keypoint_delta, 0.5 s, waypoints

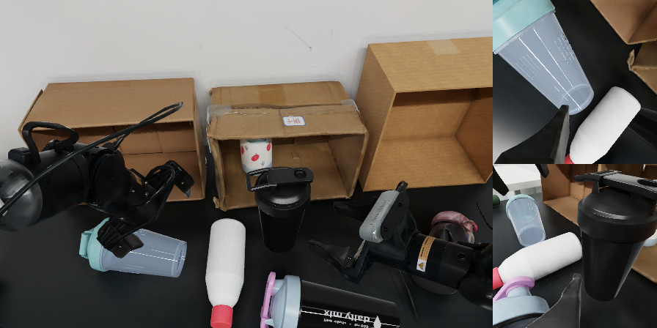R 120 512 338, -77 31 55, 58 -1 81, 81. L -148 478 342, 12 91 40, 69 -37 62, 98. Camera 635, -2 73 68, 100 3 0

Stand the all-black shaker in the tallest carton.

R499500500503500503498500496 L474493531457543475519496403
